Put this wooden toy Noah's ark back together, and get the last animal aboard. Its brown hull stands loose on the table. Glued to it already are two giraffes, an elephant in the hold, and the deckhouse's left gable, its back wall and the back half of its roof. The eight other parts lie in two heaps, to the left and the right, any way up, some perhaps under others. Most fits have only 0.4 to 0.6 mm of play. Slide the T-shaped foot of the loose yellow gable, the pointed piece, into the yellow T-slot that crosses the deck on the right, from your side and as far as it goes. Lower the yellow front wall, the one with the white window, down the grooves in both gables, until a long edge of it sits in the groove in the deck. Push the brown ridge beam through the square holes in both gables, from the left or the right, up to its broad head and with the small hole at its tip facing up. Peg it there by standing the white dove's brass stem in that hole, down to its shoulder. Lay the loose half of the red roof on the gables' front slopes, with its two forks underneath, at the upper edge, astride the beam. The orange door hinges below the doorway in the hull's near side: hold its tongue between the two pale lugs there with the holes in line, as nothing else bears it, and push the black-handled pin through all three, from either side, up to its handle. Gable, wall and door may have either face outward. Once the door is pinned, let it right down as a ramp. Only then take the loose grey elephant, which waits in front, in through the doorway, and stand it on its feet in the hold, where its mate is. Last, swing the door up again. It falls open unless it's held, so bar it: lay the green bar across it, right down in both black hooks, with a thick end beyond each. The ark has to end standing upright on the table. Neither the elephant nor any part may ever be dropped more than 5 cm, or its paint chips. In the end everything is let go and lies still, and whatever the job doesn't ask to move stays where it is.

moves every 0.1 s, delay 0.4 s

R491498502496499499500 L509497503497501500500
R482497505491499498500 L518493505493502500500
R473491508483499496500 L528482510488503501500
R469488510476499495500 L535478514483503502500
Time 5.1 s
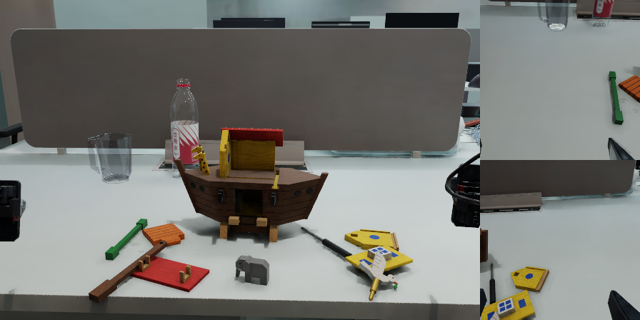C516 R573540367499510599600508500087 L426551372505528596600499496088

R465490510470499494500 L541478515477505503500
R464495509465498493500 L542482513471505503500
R467498506468498493500 L537487509473505503500
R471499503472498494500 L532491505477505502500
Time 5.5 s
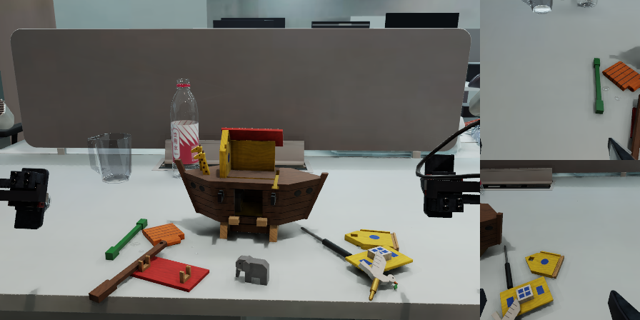C516 R563539370494529595600504505087 L436549374509543590599500489088

R476500500479498495500 L525494502482504502500
R480499500484499497500 L522494502487502501500
R487499499490500498500 L515496500492501501500
R491499499494500499500 L510496500495501500500
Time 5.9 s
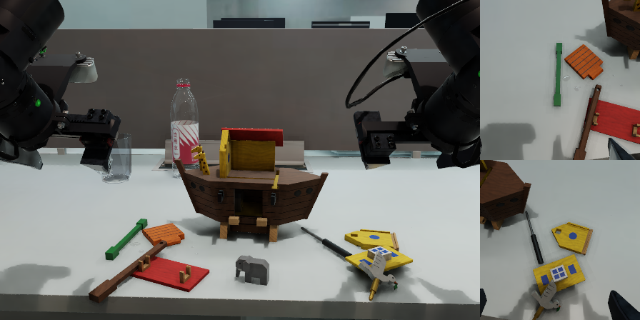C516 R549536376494566575600499509087 L452542379513570570598501481088

R496499499497500499500 L504498499
R498498499 L501499499
R500498499
hold
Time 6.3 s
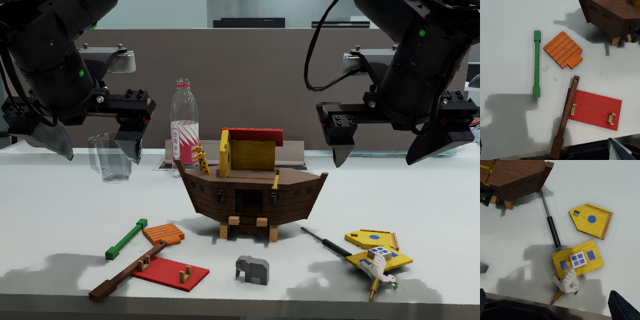C516 R541536378495579561599497511087 L460539380513580559597500478088

hold
hold
hold
hold
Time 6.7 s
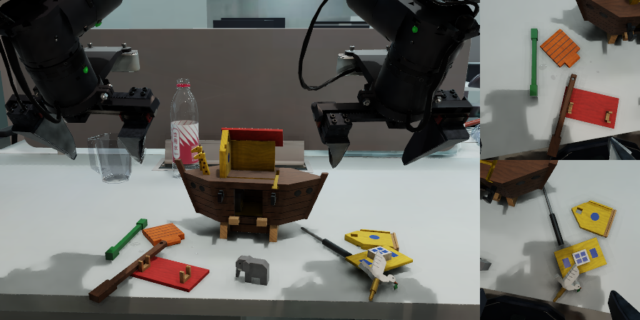C516 R540536378495580560599497512087 L461539379513581557597500477088

hold
R503504506499506501500 L501498498504503498490
R506509513499512501500 L501496497508507496490
R508514520498522503491 L503494496515514494485
R509514524498530504491 L505492496520519492490
R510515526498538505490 L507489497524522490485
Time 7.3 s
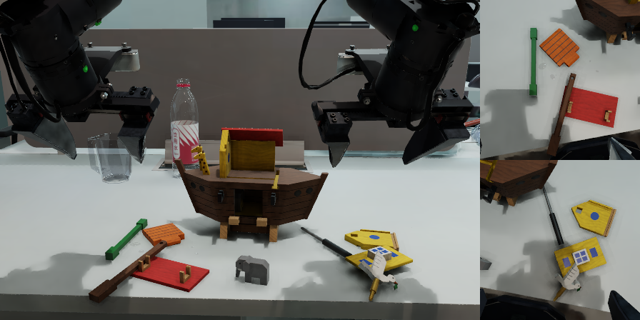C516 R540536378496580559599497511087 L461539379514581557597499477086

R512516525497543505494 L508488497526524489489
R513517522496545506491 L509488497524522490485
R514517519496546506493 L509487496522520492489
R514517518495546505492 L508488496518516494494
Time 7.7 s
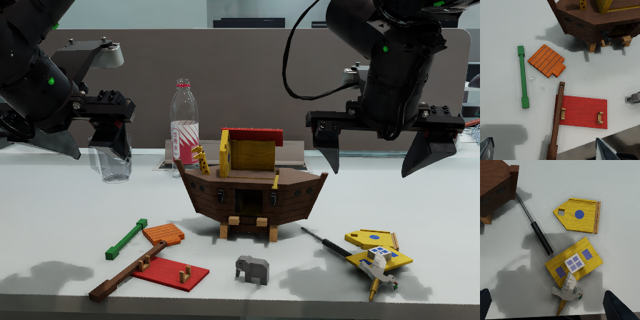C516 R543541385510583555598500481079 L460538377532567567592495461068

R514516517495546505494 L507490496515514495500
R514517515495546504500 L505492497510510497500
R513518514494545505500 L505493497508507498500
R512521513494544505500 L503495498505504499500
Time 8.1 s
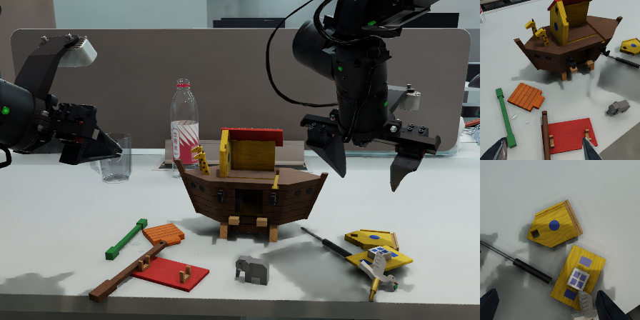C516 R547548394530587539573505432068 L462535375556543571579497439051

R512522512494542505500 L502498499503503499500
R511523509494536504500 L502499500
R510523506494530503500 L502499500
R508522501496519502500 L502498500
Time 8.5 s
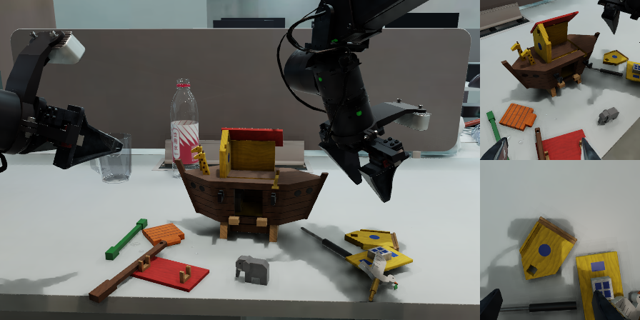C516 R552555402540591513524504403064 L463533374565533569573500431051

R506522496497509501500 L501498500
R503517496498503500500 L501499500
R503513497
R502507497
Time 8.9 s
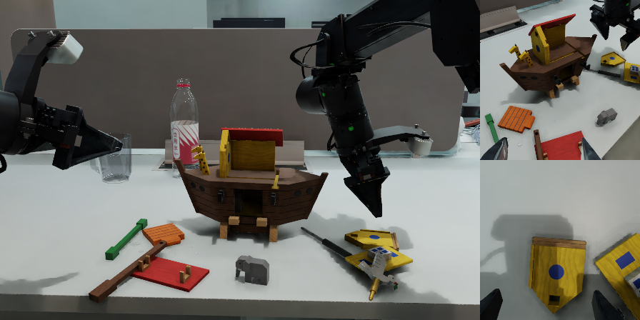C516 R556564407536593492480499402064 L463533374566532568572500430051

R502503497
R502502496
R502502496
R502502496
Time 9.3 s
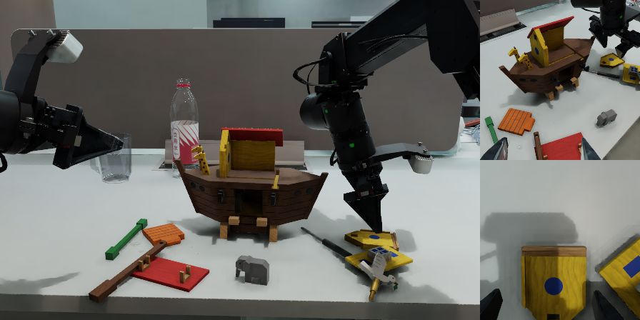C516 R557570406535593490475499403064 L464532374567531568571501430051

R502500497
R501500497
R501500498
hold
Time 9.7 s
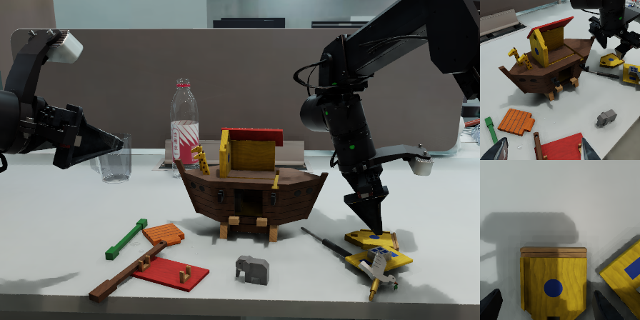C516 R557570406535593490475498403064 L464532374567531568571501430051

hold
hold
hold
R500506500
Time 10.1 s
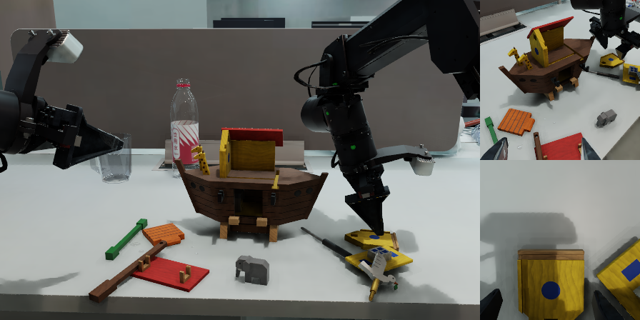C516 R557570406535593489475497403064 L464532374567531568571501430051

R500511500
R499510501
R499508502
R499508502
R499509501
R499508502
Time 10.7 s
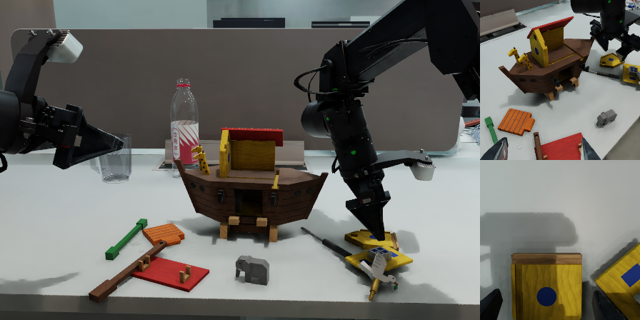C516 R557572405535593487475496403064 L464532374567531568571501430051

R500507502
R500507502
R500505502500500500460
R500502502500500500460
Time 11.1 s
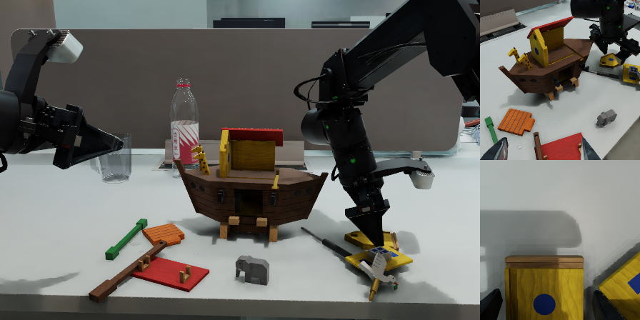C516 R557575405535593488475496403064 L464532374567531568571501430051

R500501501501500500460
R500501501501500501460
R500501501501500501460
R499501501
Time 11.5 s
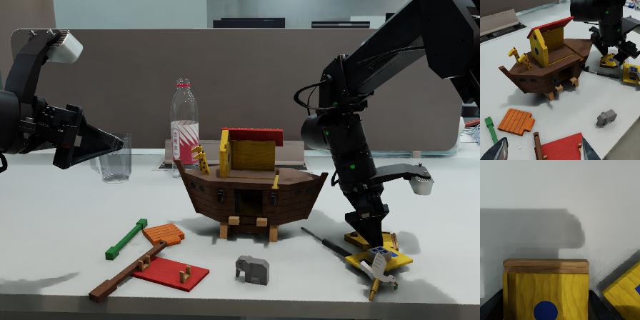C516 R558577405535593487475496403056 L464532374567531568571501430051

hold
hold
hold
R500495500
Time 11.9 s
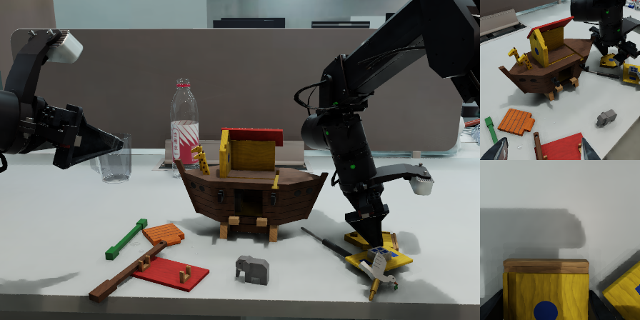C516 R558577405535593488475497403056 L464532374567531568571501430051

R501489499500500500490
R499479499500500502490
R499469499501500504490
R494459497503499513490
R490456495504498521490
R482455492506497531490
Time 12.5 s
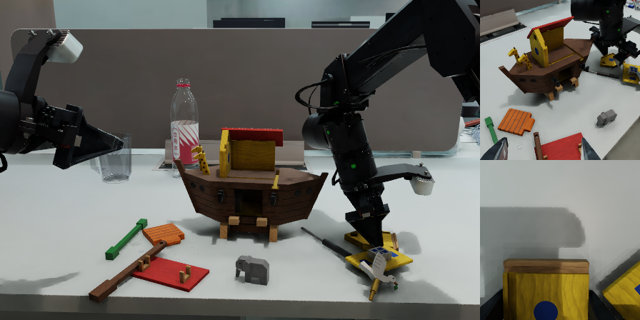C516 R558577405534593488475496403056 L464532374567531568571501430051

R476456491507496538490
R466464490508496542490
R460471489508496543490
R454481488508495543490
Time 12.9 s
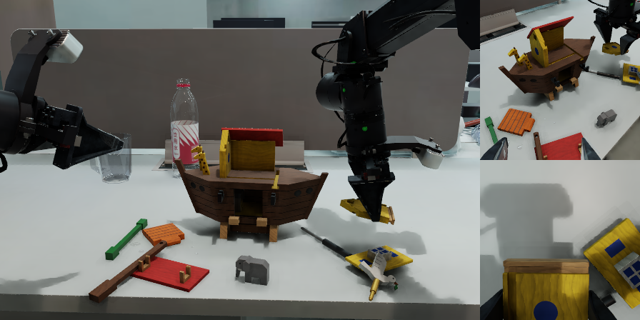C516 R554563404513599493476496403056 L464532374567531568571501430051

R452484489510496544490
R452487490510497543490
R452486491510498542490
R456487492509498535490
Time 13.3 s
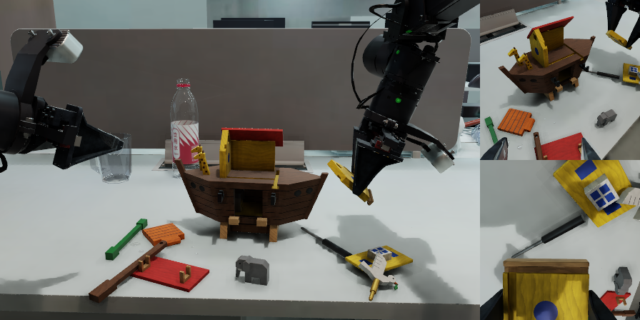C516 R543554399462593502481494402056 L464532374567531568571501430051

R459486493508498529490
R469488502507498521490
R477489508505499516490
R487492512503499509490
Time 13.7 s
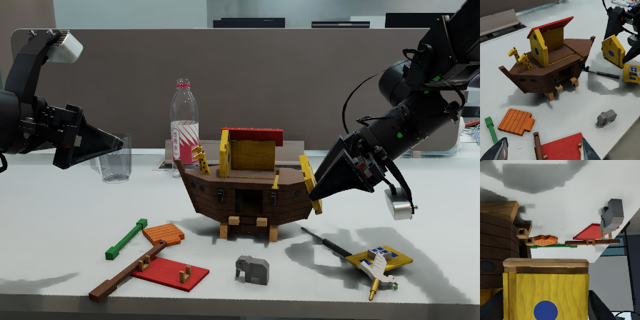C516 R526554393422561508486496401056 L464532374567531568571501430051

R494493510502499505490
R497493507502499502490
R497493504
R497494502
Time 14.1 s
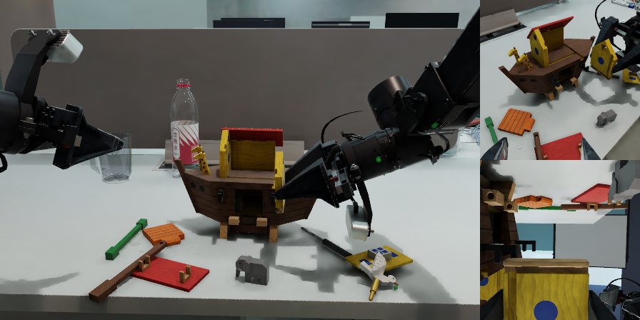C516 R516554394409541511487500401056 L464532374567531568571501430051

R497494502
R497494502
R497494501
R497494501
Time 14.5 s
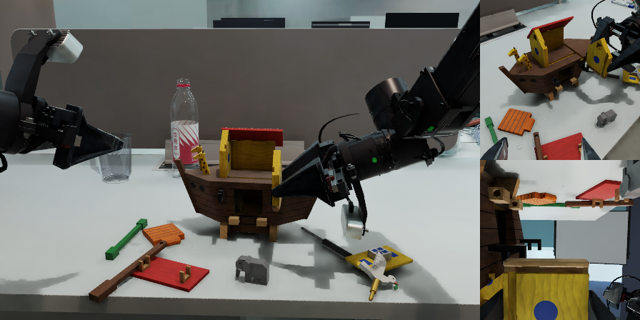C516 R515553395409539512487500401056 L464532374567531568571501430050

R498495500
R498496500
R498497499
R498497499
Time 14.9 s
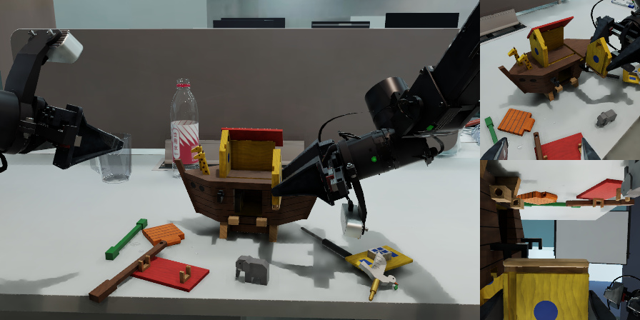C516 R515553396409539512487500401056 L464532374567531568571501430050

R499498499
hold
R503503501
R503503501
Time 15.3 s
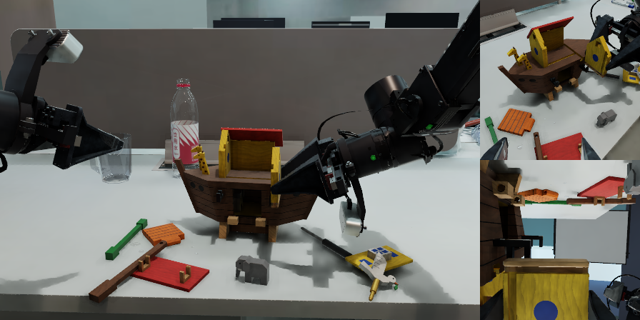C516 R515553396409539512487501401056 L464532374567531568571501430050

R503503501
R502503501
R501502500
hold
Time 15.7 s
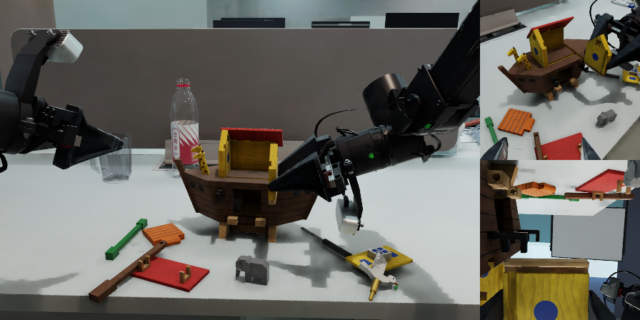C516 R514551396408537510489502401056 L464532374567531568571501430050

hold
hold
hold
R499499502499501501490
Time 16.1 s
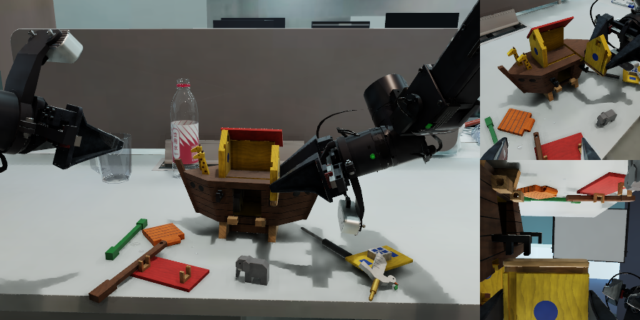C516 R514552396408538511488501401056 L464532374567531568571501430050

R498497505499501502490
R497496507500501503490
R497497506
R498498503
R498498502
R498499501
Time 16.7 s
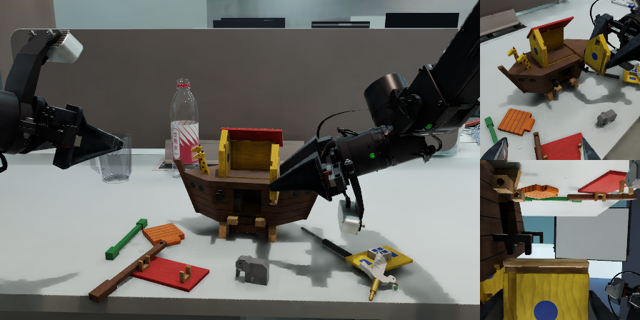C516 R514552397408537512487500401056 L464532374567531568571501430050

R498499501
hold
hold
hold
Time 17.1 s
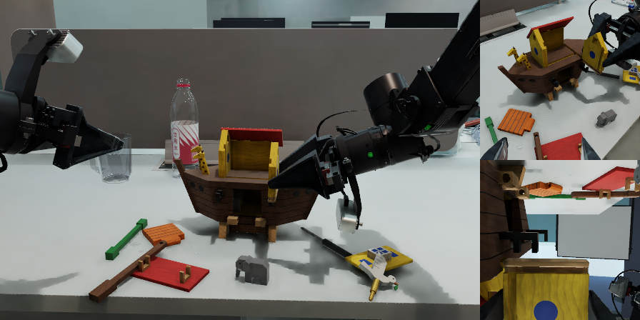C516 R514551398408536513486500401056 L464532374567531568571501430050

hold
hold
R500501500
hold
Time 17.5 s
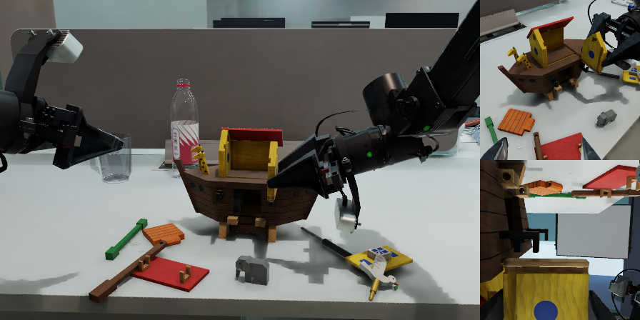C516 R514551398407536512487500401056 L464532374567531568571501430050

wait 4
R501500502
R501500504
R501500503
hold
hold
hold
R501500504
R501500508
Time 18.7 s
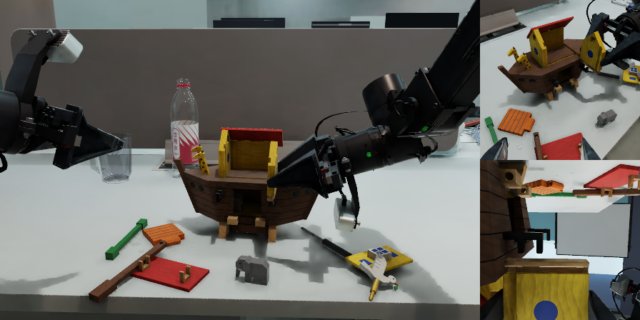C516 R514551399407535512487499401056 L464532374567531568571501430050

R502500512501500500514
R502500514500500500505
R502499515
R503501514
R504502514
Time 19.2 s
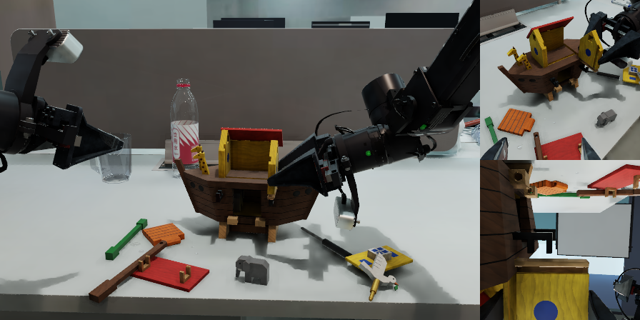C516 R514551401407535512487500401056 L464532374567531568571501430050

R503502514
R503501514
R503501511
R502502508
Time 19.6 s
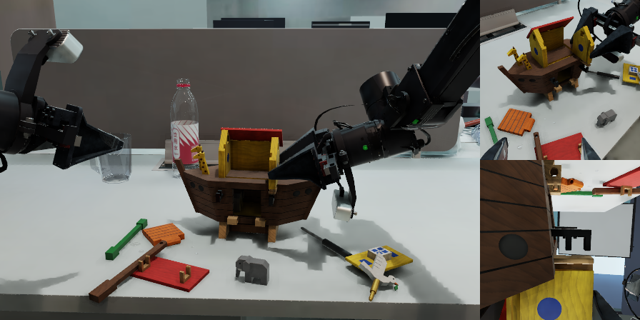C516 R514550406407535513487500401061 L464532374567531568571501430050

R502502507
R502501506
R502501506
R501501505
